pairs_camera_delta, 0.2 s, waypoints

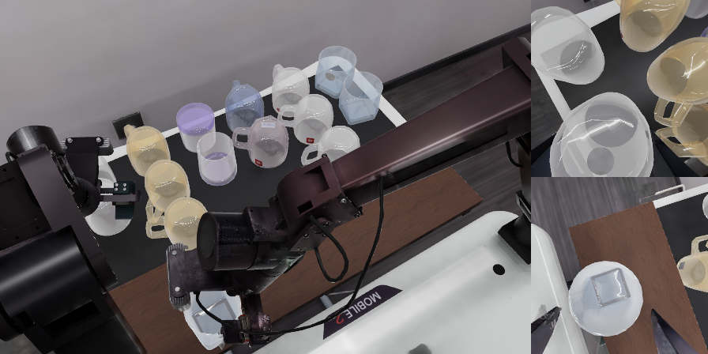R -60 167 642, -44 55 71, -17 -83 54, 87. L -282 46 802, 0 14 99, 100 -1 0, 76. Camera 785, 0 -55 -83

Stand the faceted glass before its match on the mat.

R: position x=-10 y=+17 z=+22 rotation rx=+0.1 ry=-0.4 rz=+0.2 grip=+1 | L: position x=-5 y=+12 z=+24 rotation rx=-0.3 ry=-1.1 rz=+0.7 grip=-41
